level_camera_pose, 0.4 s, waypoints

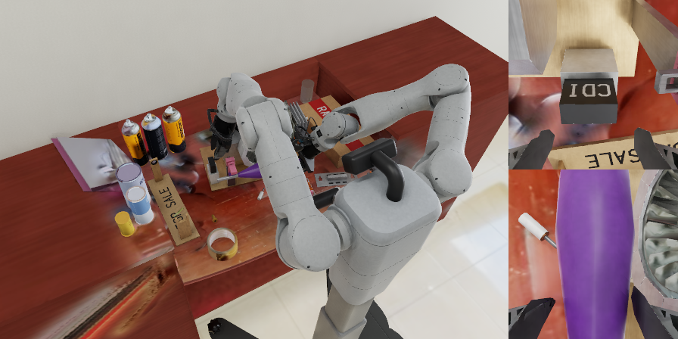R 100 1081 941, -62 78 7, -27 -30 92, 54. L -136 1036 959, -32 94 -10, 29 0 -96, 55. Camera 1178, 0 76 65, 100 0 0
R525770485438578507473470592054 L466759490468594490529500404055

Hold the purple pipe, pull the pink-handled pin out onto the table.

R524771486438578507473471592054 L466759490467594491528500404055
